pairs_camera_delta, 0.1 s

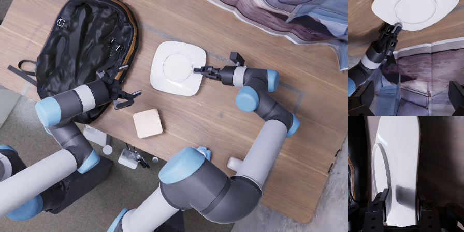R 102 -173 1217, -84 -18 52, 50 16 85, 30. L -133 -117 997, 77 -38 52, -48 -87 7, 85. Camera 1252, 0 -5 -100

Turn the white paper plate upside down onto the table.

R: position x=+15 y=+6 z=+6 rotation rx=-0.3 ry=+1.2 rz=-0.1 grip=+1 | L: position x=+0 y=+0 z=+0 grip=+1
